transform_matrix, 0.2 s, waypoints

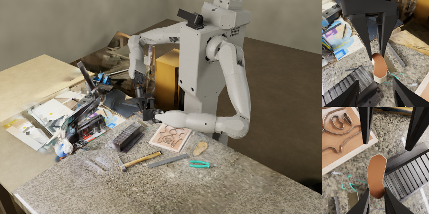R 427 -78 162, 19 57 -80, 98 -6 19, 18. L 441 -11 181, -13 -86 -49, -96 24 -17, 44. Camera 1234 1320 1295, -46 -68 -56, -83 56 0
right matrix: -0.058 0.981 0.187 0.427 0.822 -0.060 0.567 -0.078 0.567 0.186 -0.802 0.162; gripper: 0.018
left matrix: -0.264 -0.956 -0.127 0.441 -0.450 0.239 -0.860 -0.011 0.853 -0.170 -0.494 0.181; gripper: 0.044

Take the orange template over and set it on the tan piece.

right matrix: -0.059 0.980 0.188 0.427 0.821 -0.059 0.567 -0.078 0.567 0.187 -0.802 0.162; gripper: 0.000
left matrix: -0.251 -0.961 -0.117 0.437 -0.456 0.224 -0.862 -0.020 0.854 -0.163 -0.494 0.173; gripper: 0.045
